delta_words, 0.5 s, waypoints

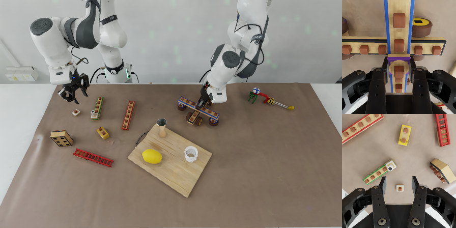R -399 678 581, 0 100 0, -56 0 -83, 50. L 149 793 632, -21 97 14, -52 1 -85, 31. Camera 897, 0 81 59, 100 -1 0

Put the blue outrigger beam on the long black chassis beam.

R right 0 open 1 L left 1 down 6 near 2 tipaway 0 close 31
